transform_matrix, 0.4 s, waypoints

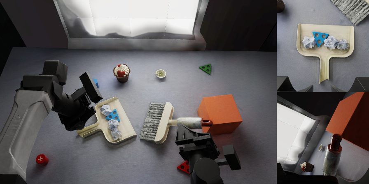R 434 -136 93, 98 -11 -18, -21 -45 -87, 57. L 477 195 86, 16 -38 -91, -90 -44 2, 37. Camera 154 7 771, 54 -1 -84, -3 -100 0
right matrix: -0.019 -0.210 0.978 0.434 -0.883 -0.454 -0.115 -0.136 0.468 -0.866 -0.177 0.093; gripper: 0.057
left matrix: 0.411 -0.897 0.165 0.477 -0.814 -0.442 -0.376 0.195 0.410 0.021 -0.912 0.086; gripper: 0.037

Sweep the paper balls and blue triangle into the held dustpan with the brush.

right matrix: -0.052 -0.186 0.981 0.437 -0.895 -0.426 -0.128 -0.139 0.442 -0.885 -0.144 0.101; gripper: 0.056
left matrix: 0.383 -0.901 0.206 0.483 -0.809 -0.434 -0.395 0.190 0.445 -0.016 -0.895 0.106; gripper: 0.038
